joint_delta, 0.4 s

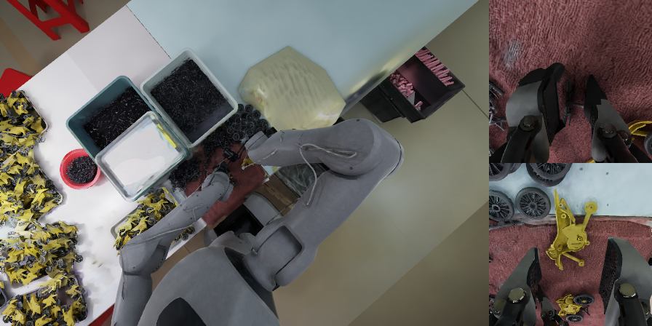R joints -111 34 71 -125 132 23 -23, 228 -389 76, 0 -1 -100, -100 -4 0, 49. L joints 26 -112 11 -61 37 20 -63, 290 -226 12, 26 -20 -94, -93 -33 -18, 15. Camera 206 -293 930, 4 -3 -100, -64 -77 0

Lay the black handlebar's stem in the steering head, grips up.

R500500500500500500500501 L500503499499501499503485
